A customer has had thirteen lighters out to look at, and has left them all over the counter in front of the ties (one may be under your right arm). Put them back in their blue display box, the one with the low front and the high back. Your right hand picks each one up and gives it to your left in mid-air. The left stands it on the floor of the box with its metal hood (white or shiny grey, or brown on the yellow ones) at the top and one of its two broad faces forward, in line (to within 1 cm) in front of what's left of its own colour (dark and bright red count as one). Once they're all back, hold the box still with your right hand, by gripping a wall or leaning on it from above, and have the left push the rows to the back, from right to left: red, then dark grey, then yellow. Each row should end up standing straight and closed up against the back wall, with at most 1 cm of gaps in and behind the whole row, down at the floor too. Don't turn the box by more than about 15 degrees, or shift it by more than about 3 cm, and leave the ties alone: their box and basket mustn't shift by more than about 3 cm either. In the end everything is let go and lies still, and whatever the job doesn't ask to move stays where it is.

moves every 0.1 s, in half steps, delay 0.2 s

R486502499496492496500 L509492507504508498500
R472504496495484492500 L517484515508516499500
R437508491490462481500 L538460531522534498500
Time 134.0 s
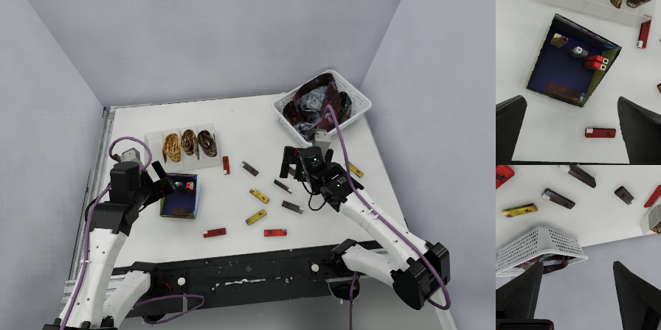C560 R540699363488557581402480500091 L428696341499568573590468531092

R405504484486444475500 L554434547536552497500
R368498475485420469500 L573396562556572499500
R346498465483406464500 L585370569572586502500
R332512442481390460500 L589340564590596509500
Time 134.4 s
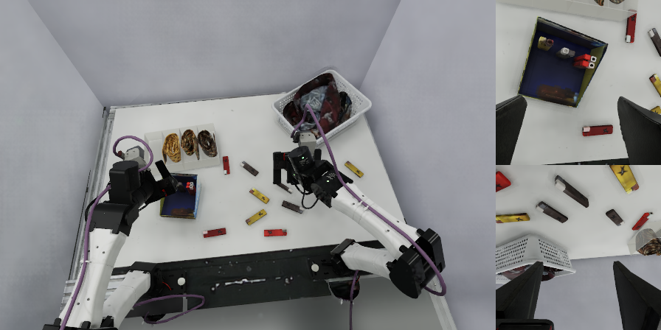C560 R529704360479567571402491480091 L433693344514562577593464512092

R326524423482380456500 L592314556603602515500
R330538399481374458500 L589302536615602522500
R337544384481372460500 L585296517620600526500
R354546373483376466460 L573312496618590530500
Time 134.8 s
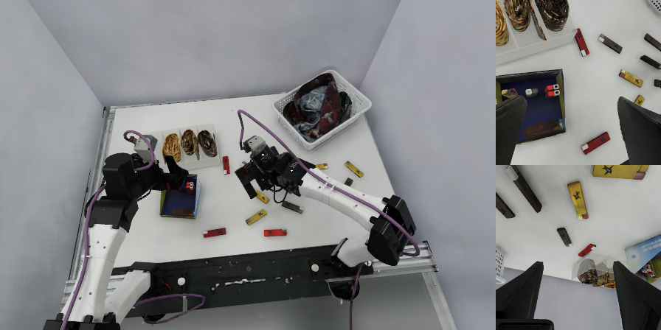C560 R501709351461580545428504431091 L444679353547537580587470462092

R368546369484380471460 L564328483612580529500
R396550375486396477463 L546362478594562526500
R415552385485408483490 L534388475578548523500
R445556415489432489494 L520418482557532515500
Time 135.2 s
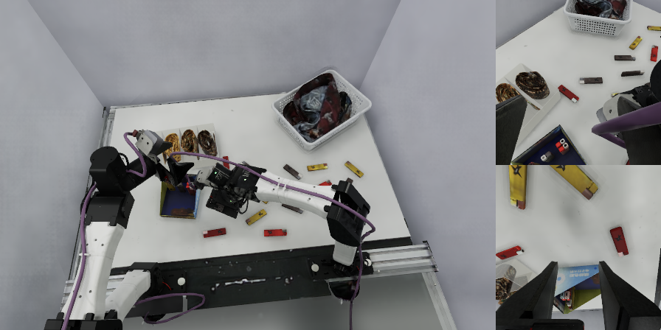C560 R478720332459591513480505402049 L453661353574509566566504425092

R461554443491450493500 L511438487541520509500
R476540470494470500500 L505452492528510506500
R479528486498482504500 L500460496522506504500
R480512496499490508500 L498464498518502503500
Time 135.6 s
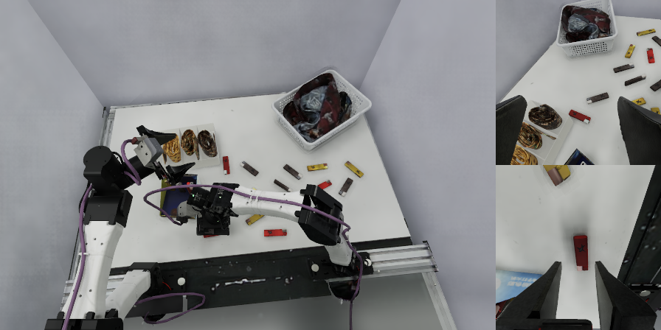C560 R473731321466594496508499400044 L455655352582502558556520420092

R484506495500494506500 L498464498516502503500
R491506493498496504500 L498468500514500503500
R493504493 L498478500510500501500
R495504494 L498492500
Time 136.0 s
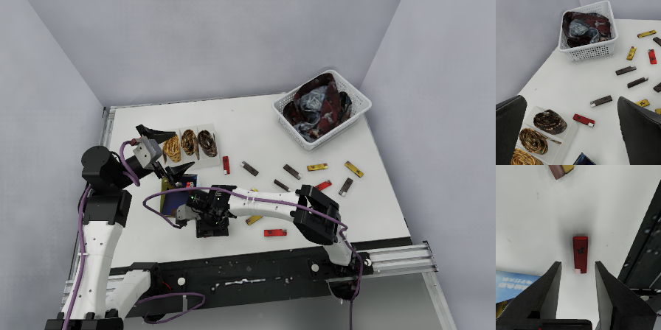C560 R471732321464593496511500401044 L455651352583500556555525420092

R495504492
R497504494 L500506500
R497504494 L500506500
R498504496 L500506500
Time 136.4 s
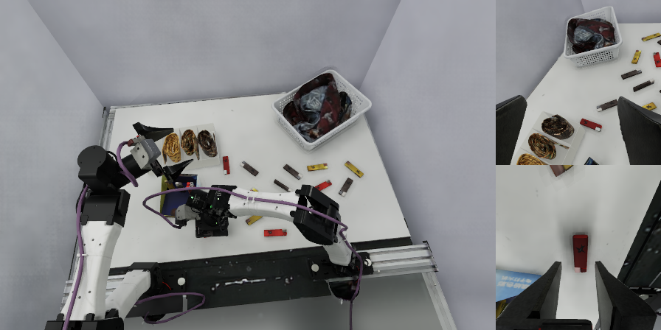C560 R471732321463593495511499401044 L455649352583498556555528421092

R500504496 L500506500
L500506500
L500506500
L500506500
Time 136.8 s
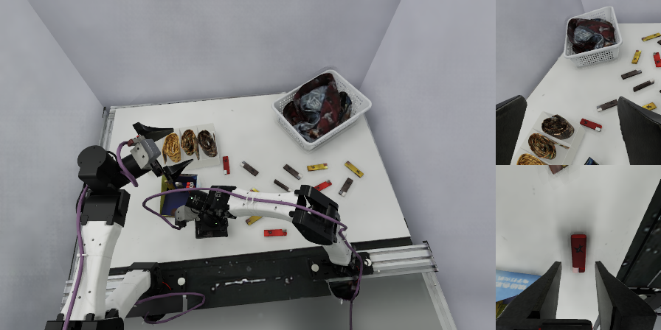C560 R470733320464593494512499401044 L455649352583498556555528421092

L500506500
L500506500
L500506500
L500506500
L500506500
L500504500
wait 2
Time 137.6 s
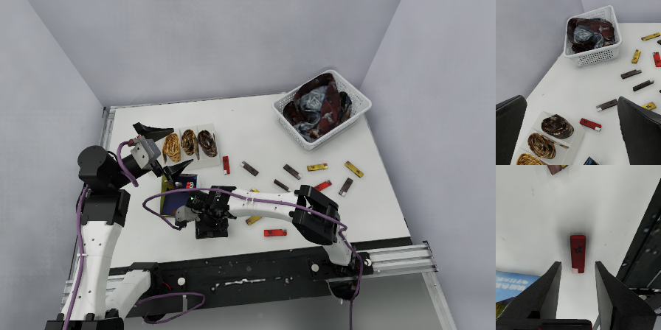C560 R471733320464593494512499401044 L455650352583499556555528421092

hold
R498504502
R498510502
R498524502
R498538500
R500548500
R498550500
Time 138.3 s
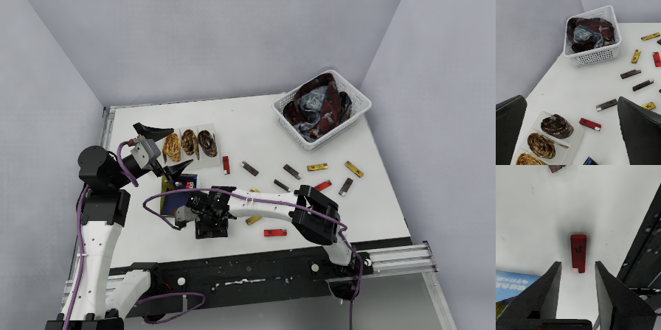C560 R470734320463593494512499401044 L455650352583499556555527421092

R496540500
R494530501
R494518501
R494510501
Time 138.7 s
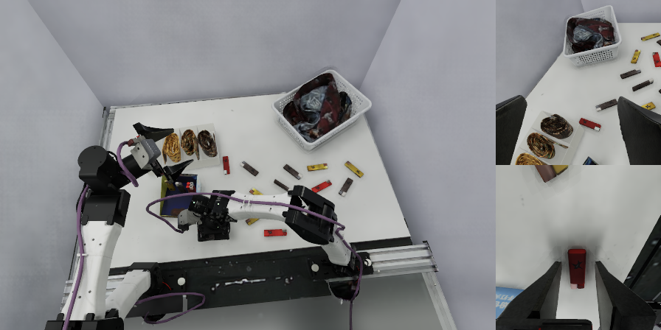C560 R471741320464593494512498401044 L455650352583499556555527421092

R496506500
R498506500
R500506500
R500506500
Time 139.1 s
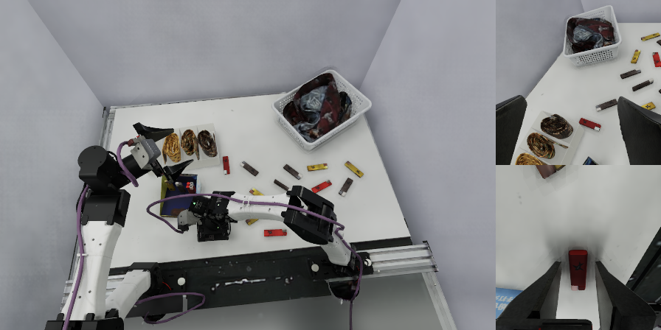C560 R470741320463593494512499401044 L455650352583499556555527421092

R502506500
R502504500
hold
hold
hold
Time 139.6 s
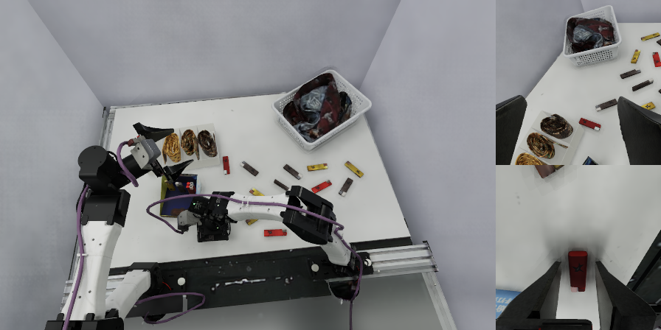C560 R470742320463593494512499401044 L455650352583499556555527421092

R500500500502498500468
R500500500502498500468
R500500502502498500477
R500500502500500500490
R502500502500500500490
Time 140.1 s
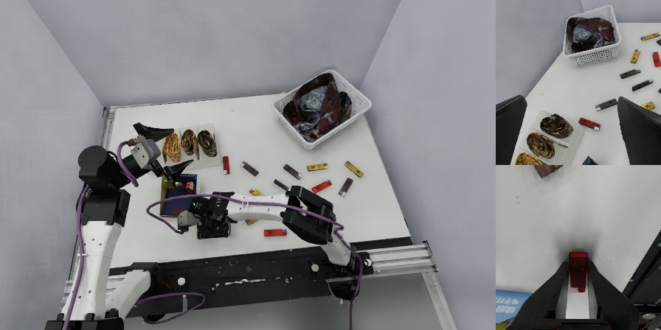C560 R470742319463593494513499401023 L455650352583499556555527421092

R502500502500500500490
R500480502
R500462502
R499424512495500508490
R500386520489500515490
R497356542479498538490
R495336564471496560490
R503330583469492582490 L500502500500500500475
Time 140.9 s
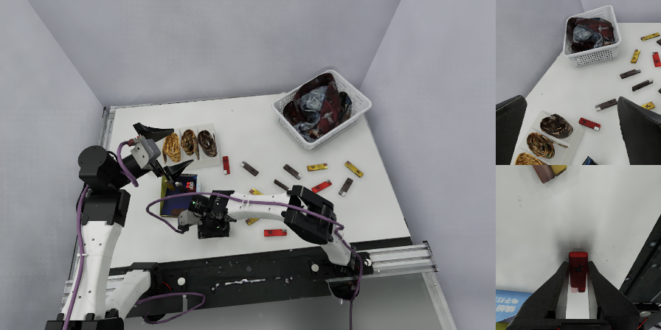C560 R471737321463592490513495401023 L455650352583499556555527421092

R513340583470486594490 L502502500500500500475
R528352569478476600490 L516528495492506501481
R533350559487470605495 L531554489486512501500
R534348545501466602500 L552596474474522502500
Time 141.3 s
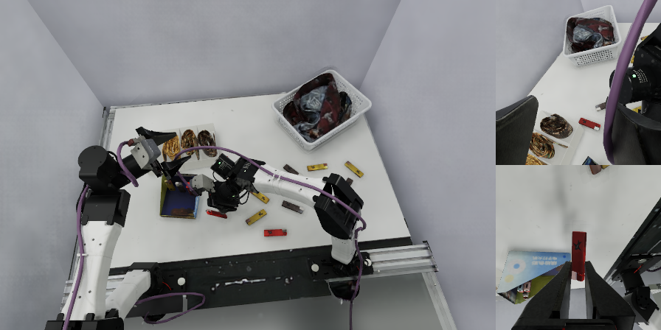C560 R477718337433571481513486402012 L455650352583499556555527421067

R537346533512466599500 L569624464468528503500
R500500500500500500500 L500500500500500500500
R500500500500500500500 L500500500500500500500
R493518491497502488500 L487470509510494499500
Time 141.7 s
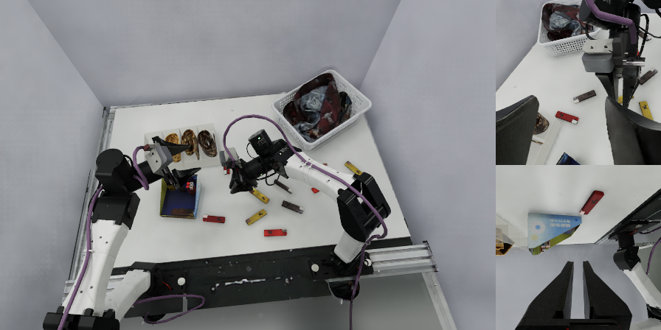C560 R485705348412542477521492403012 L463666348588508547545514412067

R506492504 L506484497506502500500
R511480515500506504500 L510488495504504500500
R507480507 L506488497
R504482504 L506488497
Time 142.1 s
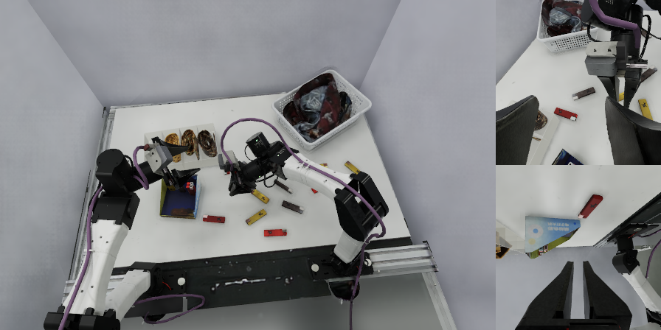C560 R483709345416548476522489403012 L460664350586506551549516415067

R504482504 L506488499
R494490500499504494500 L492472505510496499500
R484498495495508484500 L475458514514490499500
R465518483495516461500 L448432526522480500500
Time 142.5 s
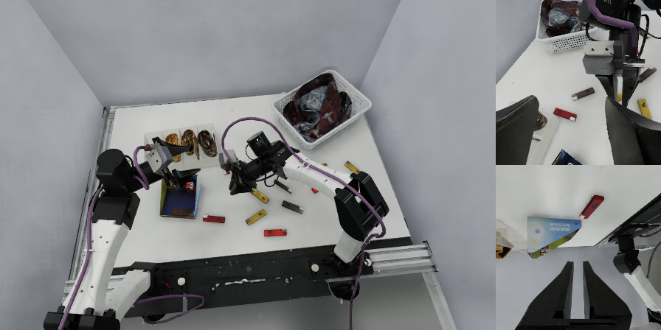C560 R483709346415548477521489403012 L460664350586506550549516414067

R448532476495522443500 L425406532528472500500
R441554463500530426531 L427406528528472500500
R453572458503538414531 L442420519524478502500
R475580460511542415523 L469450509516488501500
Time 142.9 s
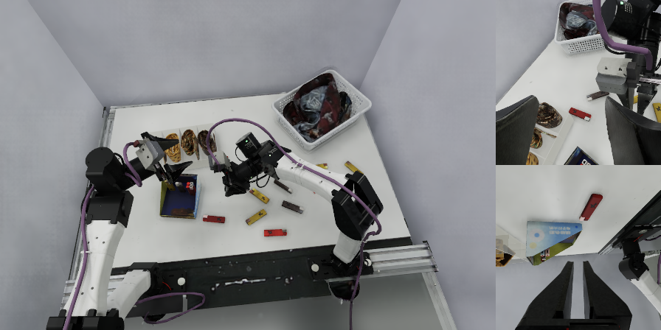C560 R475710342424562481513486402020 L451655353580502561559523422067

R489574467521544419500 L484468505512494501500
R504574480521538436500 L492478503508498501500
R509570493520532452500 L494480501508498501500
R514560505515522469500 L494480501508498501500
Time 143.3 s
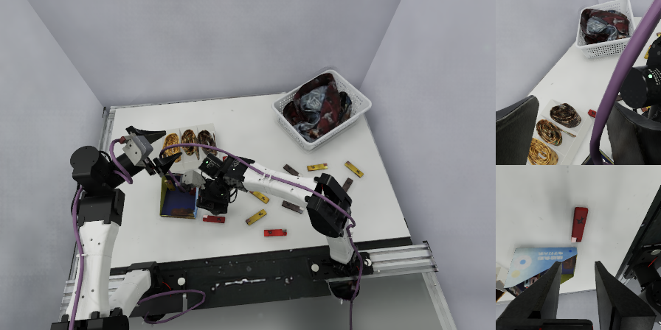C560 R468721333450586494495491401043 L448651354577500564562526425067

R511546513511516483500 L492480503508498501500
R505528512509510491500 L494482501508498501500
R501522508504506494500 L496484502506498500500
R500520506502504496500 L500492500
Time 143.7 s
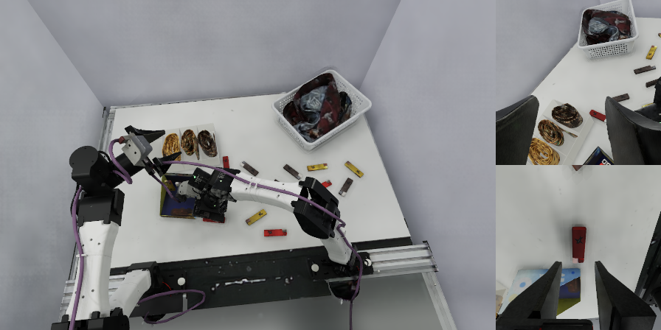C560 R470727333460592503487497401043 L447649355576498565562527427067

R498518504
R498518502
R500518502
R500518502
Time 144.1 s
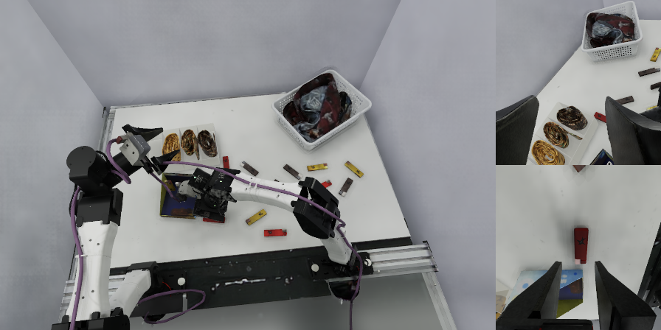C560 R470727333460592503486498401043 L447648355576497565562529427067

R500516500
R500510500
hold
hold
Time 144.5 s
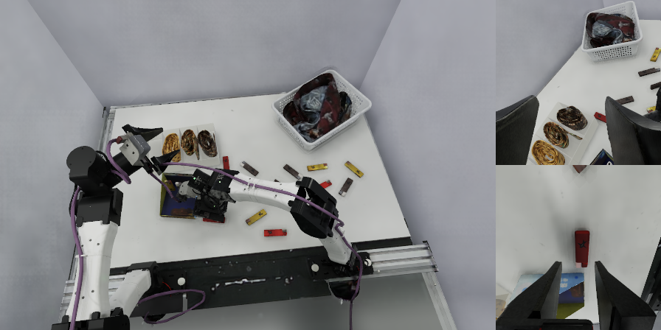C560 R470730334462592504485498401043 L447648355576497565562529427067

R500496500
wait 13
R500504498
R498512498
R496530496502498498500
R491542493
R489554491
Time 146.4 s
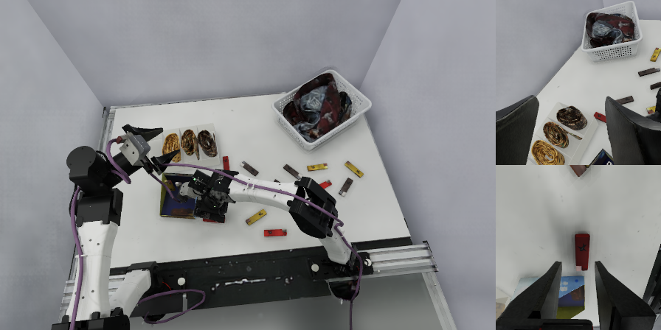C560 R470731333463593504485498401043 L447648355576498565562529427067

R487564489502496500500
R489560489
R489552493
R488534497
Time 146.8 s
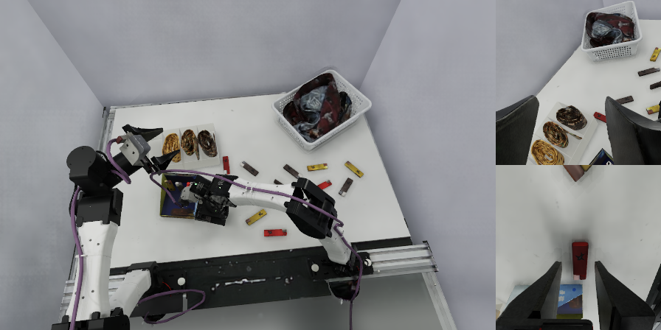C560 R470738332463593504486499401043 L447648355576498565563528427067

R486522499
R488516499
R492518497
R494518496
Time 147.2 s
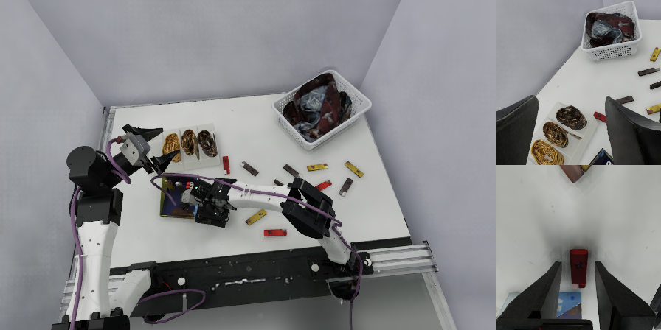C560 R470740332462592505486499401043 L447648355576498565563528427067

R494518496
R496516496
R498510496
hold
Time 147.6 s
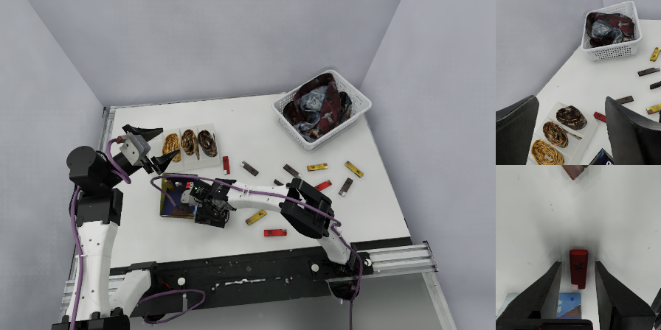C560 R469742332463593504487499401043 L447648355576498565563528427067

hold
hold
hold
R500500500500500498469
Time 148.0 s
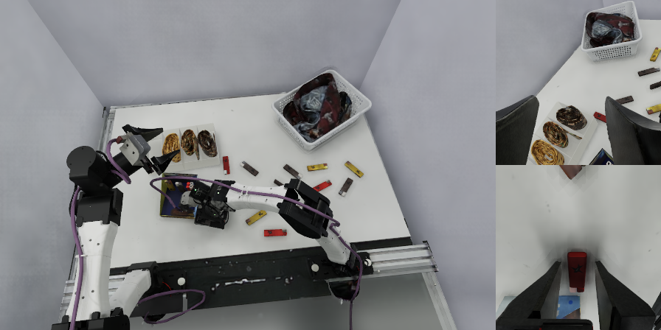C560 R469742331462593504487499401043 L447648355576498565563528427067

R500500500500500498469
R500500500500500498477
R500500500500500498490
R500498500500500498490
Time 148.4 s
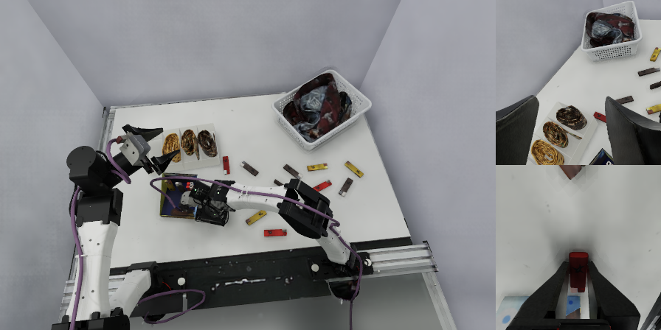C560 R469742331462593504487499401023 L447648355576498565563528427067

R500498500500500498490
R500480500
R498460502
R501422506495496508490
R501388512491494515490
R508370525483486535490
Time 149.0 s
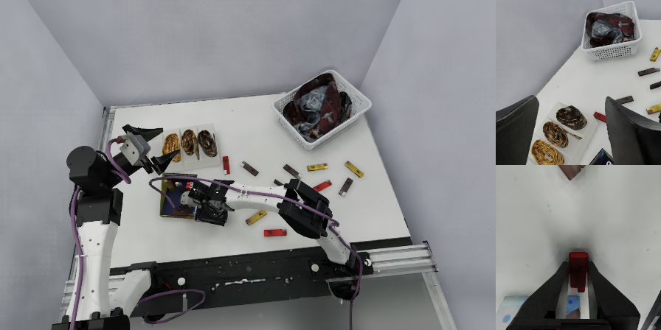C560 R469740331464593504487499401023 L447648355576498565563528427067

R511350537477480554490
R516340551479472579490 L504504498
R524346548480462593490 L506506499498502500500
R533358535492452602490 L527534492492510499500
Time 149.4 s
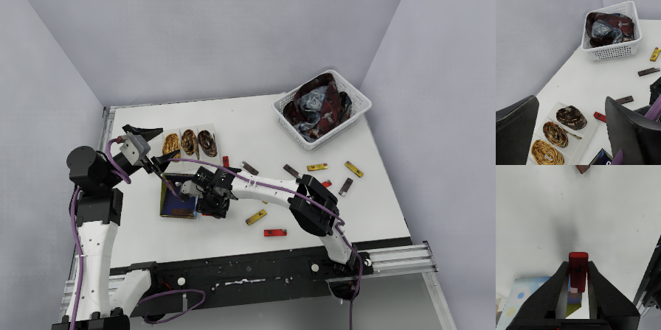C560 R471726338450587495490488401023 L447648354576498565563528427067

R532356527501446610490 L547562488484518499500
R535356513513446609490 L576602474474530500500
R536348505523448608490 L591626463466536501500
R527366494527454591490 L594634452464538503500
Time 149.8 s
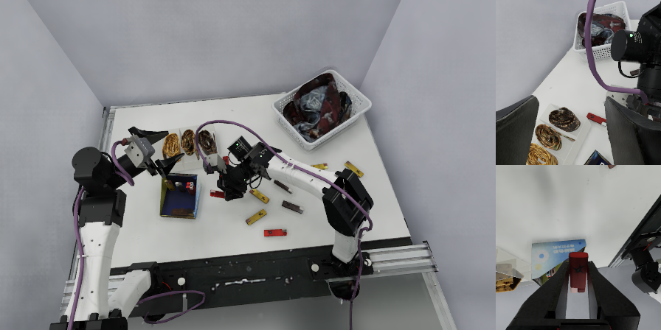C560 R481712346422559481509481402023 L454654352581500558556524421067

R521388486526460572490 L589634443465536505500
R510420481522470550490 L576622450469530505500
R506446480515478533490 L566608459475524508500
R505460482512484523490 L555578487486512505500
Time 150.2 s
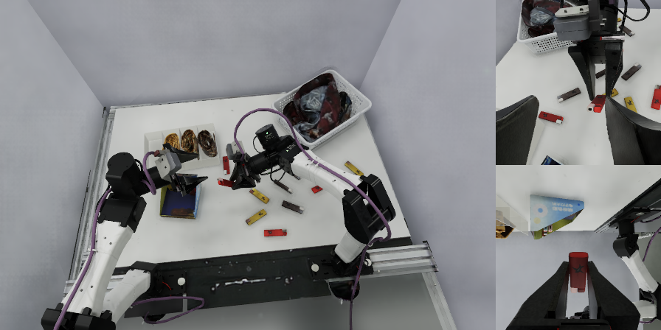C560 R485699347410533473526495404023 L469673343592510538538510408067

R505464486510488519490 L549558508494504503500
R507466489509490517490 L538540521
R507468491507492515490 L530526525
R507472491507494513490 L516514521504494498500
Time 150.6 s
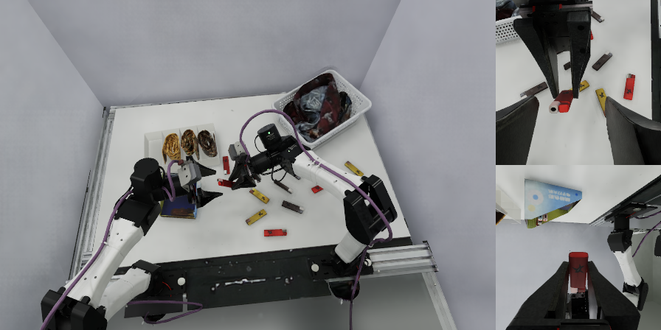C560 R485698346409530470531498405023 L478683340594516530530503405067

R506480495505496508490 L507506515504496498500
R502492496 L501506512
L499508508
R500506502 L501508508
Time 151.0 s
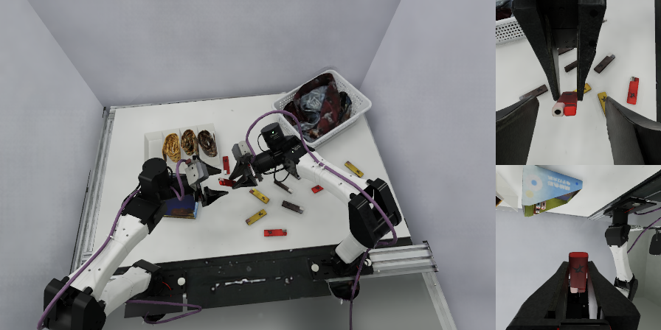C560 R486693345408525469533504406023 L480684342594516531531504405067

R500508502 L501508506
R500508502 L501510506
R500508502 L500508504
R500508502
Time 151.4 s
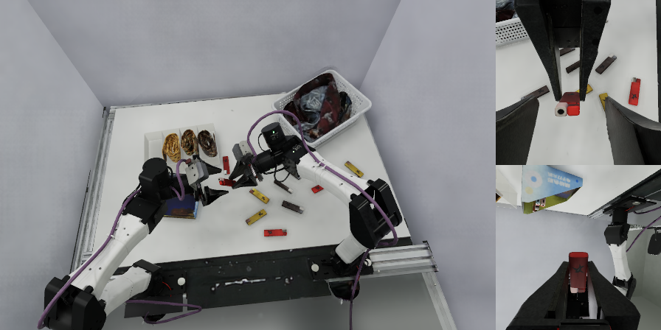C560 R486693345408525468534504406023 L480684343594515532531504405067

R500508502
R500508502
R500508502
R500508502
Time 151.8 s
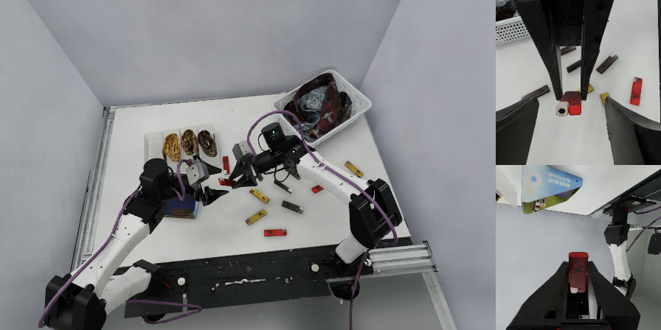C560 R486693345408525468534504406023 L480685343594515532532504405067

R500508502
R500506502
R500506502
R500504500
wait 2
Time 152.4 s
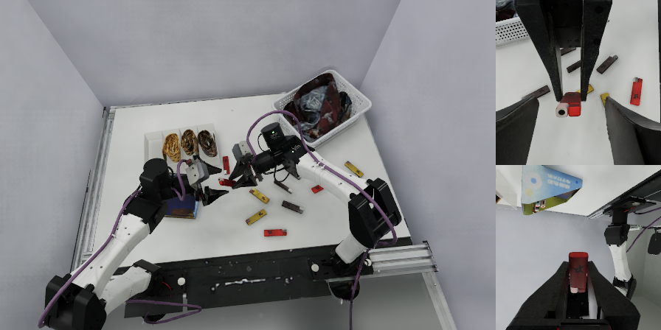C560 R486694345409525468533504406023 L480685343594515532532504405067

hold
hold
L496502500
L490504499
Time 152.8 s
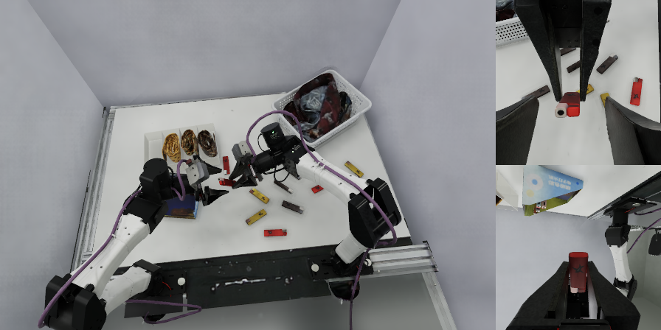C560 R486694345408526469533504406023 L480685343594515532532504405067

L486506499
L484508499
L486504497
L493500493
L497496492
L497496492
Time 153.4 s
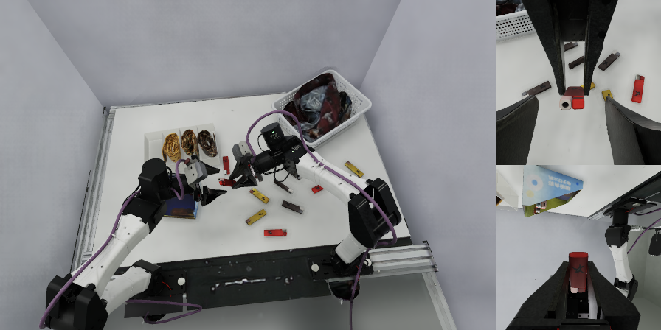C560 R486694345409526469533503406023 L478686344593516533533503406067

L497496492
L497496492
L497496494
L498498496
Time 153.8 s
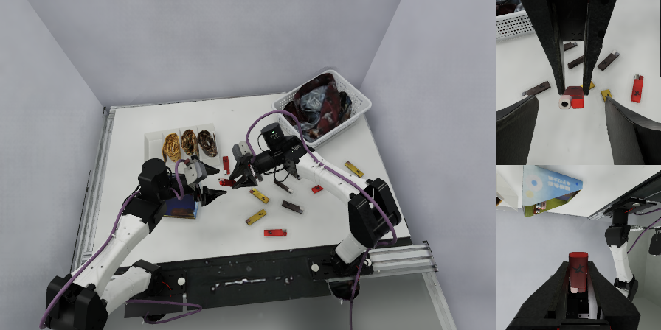C560 R486694345409526469533503406023 L478686343593515532532503405067

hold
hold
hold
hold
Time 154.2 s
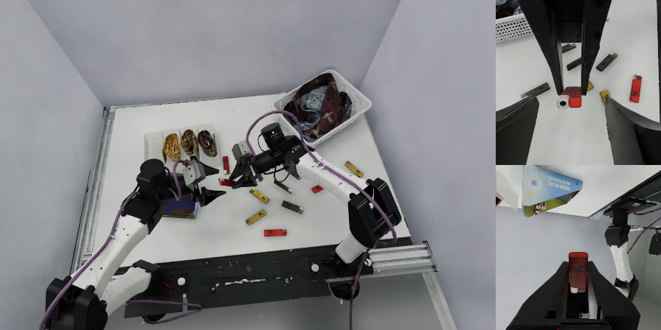C560 R486694345409526469533503406023 L478686343594515531531504405067

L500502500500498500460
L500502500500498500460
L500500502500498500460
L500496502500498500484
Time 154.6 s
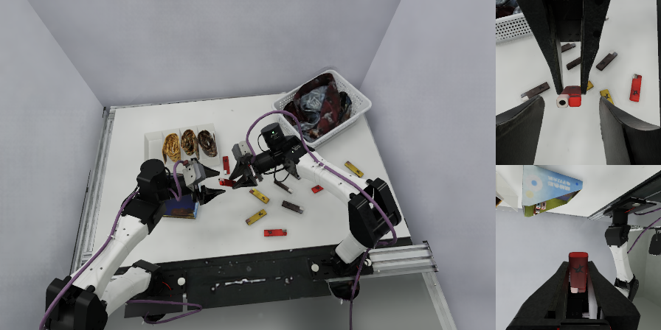C560 R486694345409526469533503406023 L478686342594515531531504405028

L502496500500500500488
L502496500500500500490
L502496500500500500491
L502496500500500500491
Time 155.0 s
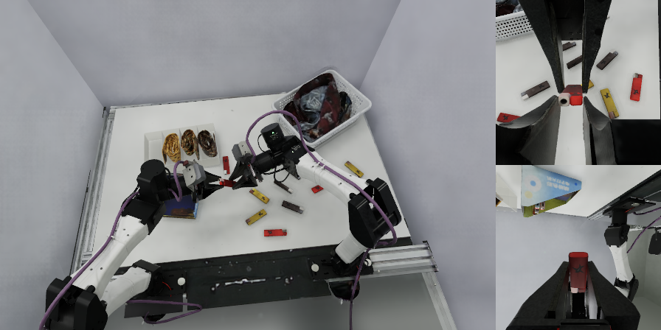C560 R486694345409526469533502406023 L478686343594515532532504405023

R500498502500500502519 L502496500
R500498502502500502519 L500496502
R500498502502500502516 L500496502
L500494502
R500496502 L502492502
